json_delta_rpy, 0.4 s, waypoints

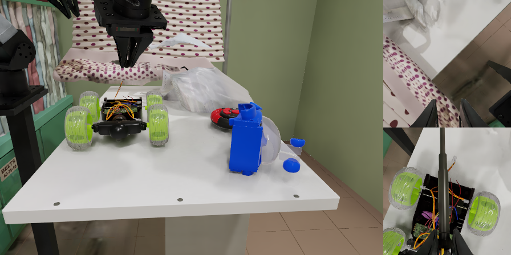R 289 34 136, -17 42 -89, 94 35 -2, 14. L 138 304 220, 41 -10 -90, -70 -67 -25, 21. Camera 332 -467 195, 14 92 -36, 99 -14 3

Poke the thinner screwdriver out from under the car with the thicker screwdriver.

{"right": {"position": {"x": -0.1, "y": -163.4, "z": -14.2}, "rotation": {"roll": 2.3, "pitch": -0.3, "yaw": -11.9}, "grip": 0.00}, "left": {"position": {"x": 0.0, "y": 0.0, "z": 0.2}}}
